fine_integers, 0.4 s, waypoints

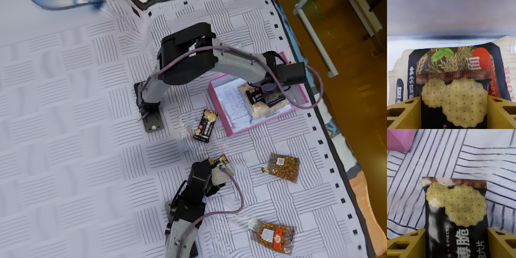R 174 -67 28, 58 27 -77, 31 -95 -9, 50. L 455 156 42, 41 5 -91, 11 -99 0, 51. Camera 105 -24 804, 4 15 -99, 96 -28 0
17447,-6722,2771,-27578,-3997,-9666,5032,45484,15561,4166,-30427,-1660,-6563,5089

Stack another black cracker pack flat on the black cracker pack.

18358,-5649,6006,-26105,-3278,-10856,4802,45485,15561,4169,-30426,-1662,-6592,4824
